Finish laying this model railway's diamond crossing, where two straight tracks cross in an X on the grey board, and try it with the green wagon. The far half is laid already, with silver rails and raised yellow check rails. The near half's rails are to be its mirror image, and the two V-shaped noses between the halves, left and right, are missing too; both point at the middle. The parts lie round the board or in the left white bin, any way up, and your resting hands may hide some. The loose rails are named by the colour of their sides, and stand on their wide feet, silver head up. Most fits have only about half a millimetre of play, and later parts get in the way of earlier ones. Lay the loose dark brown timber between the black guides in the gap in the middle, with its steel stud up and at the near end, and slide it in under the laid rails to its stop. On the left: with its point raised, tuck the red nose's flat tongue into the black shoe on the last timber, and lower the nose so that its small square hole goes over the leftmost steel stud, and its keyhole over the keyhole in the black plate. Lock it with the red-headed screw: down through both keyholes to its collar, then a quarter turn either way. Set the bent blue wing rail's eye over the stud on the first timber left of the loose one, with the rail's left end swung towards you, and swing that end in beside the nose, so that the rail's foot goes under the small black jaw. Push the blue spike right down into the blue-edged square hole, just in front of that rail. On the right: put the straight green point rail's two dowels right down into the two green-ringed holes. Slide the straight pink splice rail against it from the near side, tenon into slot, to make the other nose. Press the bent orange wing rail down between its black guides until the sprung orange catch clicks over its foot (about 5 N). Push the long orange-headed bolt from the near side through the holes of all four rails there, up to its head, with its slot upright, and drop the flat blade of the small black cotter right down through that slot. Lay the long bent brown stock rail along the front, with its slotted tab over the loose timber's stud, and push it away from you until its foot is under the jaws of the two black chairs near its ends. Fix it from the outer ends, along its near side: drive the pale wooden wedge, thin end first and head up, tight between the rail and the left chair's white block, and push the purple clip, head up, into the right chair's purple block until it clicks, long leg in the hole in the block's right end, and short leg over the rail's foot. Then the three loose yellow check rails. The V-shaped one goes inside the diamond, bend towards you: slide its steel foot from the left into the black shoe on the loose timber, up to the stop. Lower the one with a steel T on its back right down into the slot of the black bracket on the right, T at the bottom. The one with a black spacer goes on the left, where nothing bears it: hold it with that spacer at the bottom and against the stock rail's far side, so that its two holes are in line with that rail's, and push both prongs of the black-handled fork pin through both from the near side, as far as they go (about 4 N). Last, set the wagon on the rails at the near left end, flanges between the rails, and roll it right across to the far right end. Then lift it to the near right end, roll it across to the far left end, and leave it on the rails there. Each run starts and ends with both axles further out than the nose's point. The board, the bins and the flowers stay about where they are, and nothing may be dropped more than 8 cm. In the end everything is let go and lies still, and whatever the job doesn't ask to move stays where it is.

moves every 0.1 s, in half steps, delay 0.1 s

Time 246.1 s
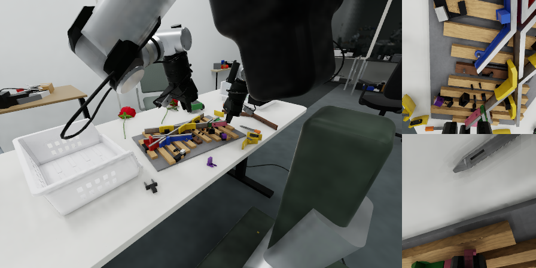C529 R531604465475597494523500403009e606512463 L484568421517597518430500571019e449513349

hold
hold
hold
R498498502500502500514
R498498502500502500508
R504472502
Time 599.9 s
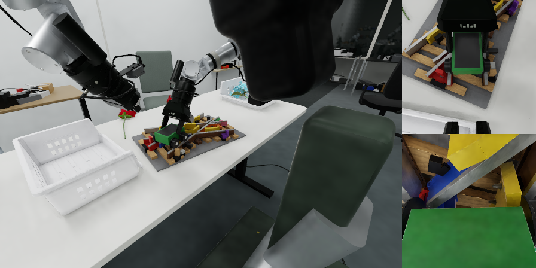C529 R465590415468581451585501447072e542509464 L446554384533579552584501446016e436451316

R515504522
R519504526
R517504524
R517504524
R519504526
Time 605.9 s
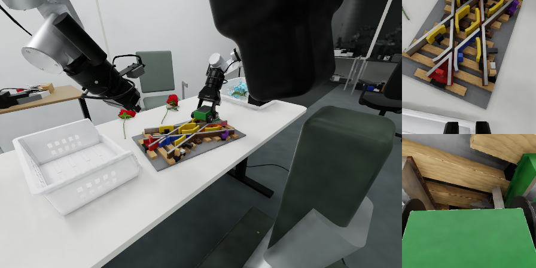C529 R502591472469581451585501448072e571503481 L446554384533579552584501446016e436451316

R506502510
R504502510
R506502510
R506502510
R506502510
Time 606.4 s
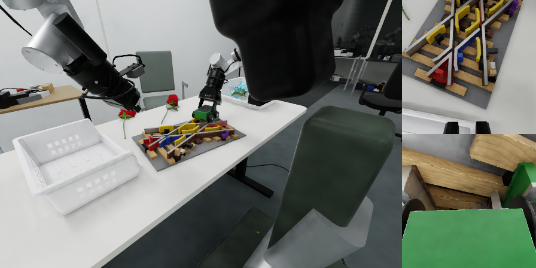C529 R503591474469581451585501447072e571503481 L446554384533579552584501446016e436451316

R506502510
R504502510
R504502510
R504502508
R504502508
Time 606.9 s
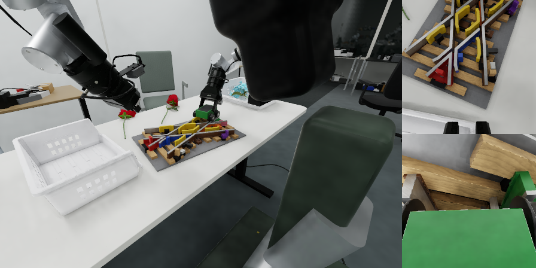C529 R505591476469581451585500447072e572503481 L446554384533579552584501446016e436451316

R504502508
R504502506
R502502504
R502502504
hold
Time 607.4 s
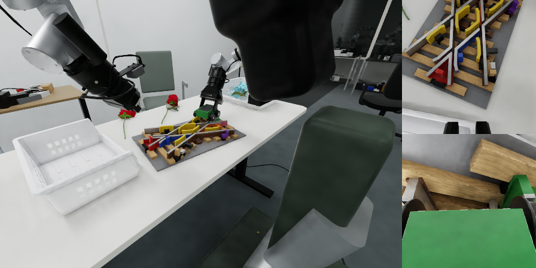C529 R505591477469581451585501447072e572503481 L446554384533579552584501446016e436451316

R500500500
hold
hold
hold
hold
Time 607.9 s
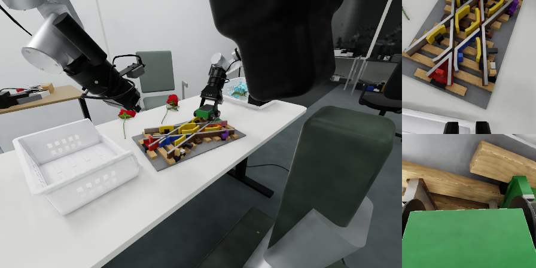C529 R505591477469581451585501447072e573502482 L446554384533579552584501446016e436451316

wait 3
R500478500500500500490
R500456500
R504444492500512502490
R512446484500526502490
R520462480498522502490
R520478482500516502490
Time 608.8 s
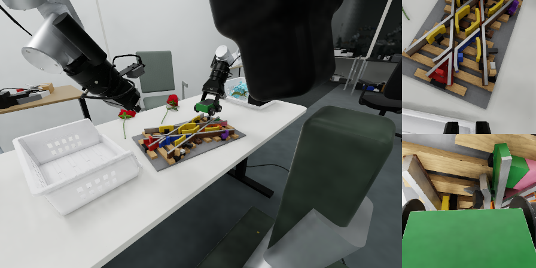C529 R507581474463581455578500437072e583496485 L446554384533579552584501446016e436451316

R514484482500518500490
R515484478498516500490
R510488486500510502490
R510492486500510502490
R510492482500514500490
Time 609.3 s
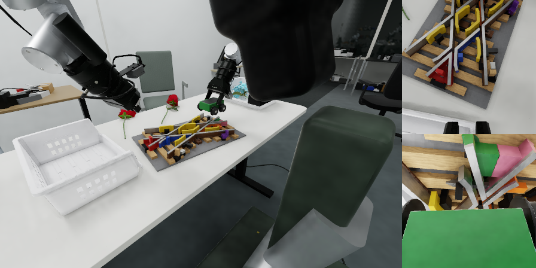C529 R511578469457581460568501427072e593492486 L446554384533579552584501446016e436451316

R515492476498514500490
R515490476500514502490e530490493
R514492482500512500490
R512494480498512502490
R510498480500514502490
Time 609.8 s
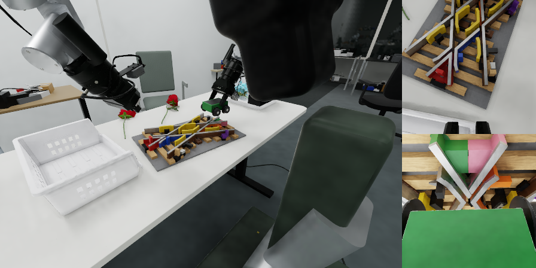C529 R515577464452581466558500419072e600489485 L446554384533579552584501446016e436451316

R515500474500514500490
R513498476500514502490
R512498480498512502490
R512502480498514500490
R510502480500516502490
